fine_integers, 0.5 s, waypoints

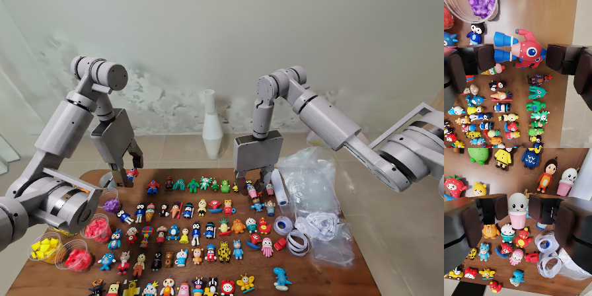R 569 -114 93, 0 0 -100, 23 -97 0, 33. L 615 363 131, 0 0 -100, 99 -14 0, 66. Base. Camera 60 1 801, 73 0 -68, 0 -100 -1
56886,-11359,9329,-31211,-3576,-8,3257,61491,36344,13071,-23690,-20614,-50,6599,0,0,0

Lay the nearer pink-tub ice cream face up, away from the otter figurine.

56881,-11348,9329,-31210,-3580,2,3202,61497,36348,13074,-23696,-20612,-59,6035,-2024,-1388,0
